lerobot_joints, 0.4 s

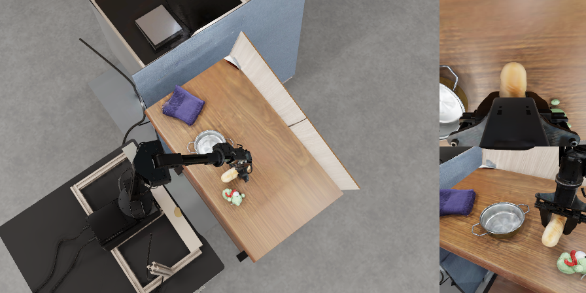R joints -16 10 23 1 53 -17, 299 -80 44, 0 0 -100, -1 -100 0, 31. Camera 69 -333 1356, 17 25 -95, 83 -55 0
{"j1.pos": -16.2, "j2.pos": 9.9, "j3.pos": 23.4, "j4.pos": 1.1, "j5.pos": 52.7, "j6.pos": -16.7, "grip.pos": 61}

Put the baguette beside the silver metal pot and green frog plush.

{"j1.pos": -16.6, "j2.pos": 13.2, "j3.pos": 24.3, "j4.pos": 1.5, "j5.pos": 50.2, "j6.pos": -16.9, "grip.pos": 0}
